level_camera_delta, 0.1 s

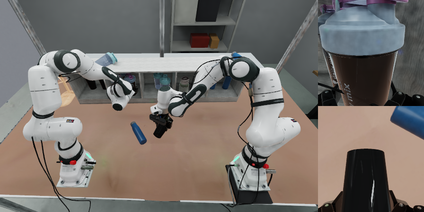R 13 927 700, -6 99 -11, -87 0 49, 77. L -248 830 1083, 14 24 96, 99 -3 -14, 77. Camera 967, -1 70 71, 100 1 0

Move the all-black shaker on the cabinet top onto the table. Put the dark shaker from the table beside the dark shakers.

R488509499499502500460 L504504501500501504460
